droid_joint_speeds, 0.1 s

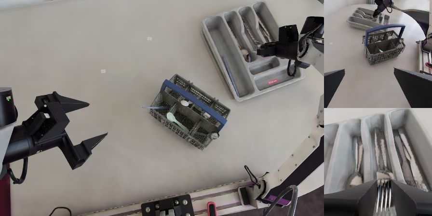R joints -27 127 87 -17 -22 -20, 495 -481 55, 60 9 -79, 2 -100 -9, 22. L joints -12 76 78 -62 36 44, 273 125 293, 28 -65 -70, -92 -40 1, 87. Camera 151 -11 761, 25 -5 -97, -19 -98 0

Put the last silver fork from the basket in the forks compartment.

[0.01, 0.02, 0.05, -0.04, 0.01, 0.11, 0.60, 0.00, 0.00, 0.00, 0.00, 0.00, 0.00, 0.00]
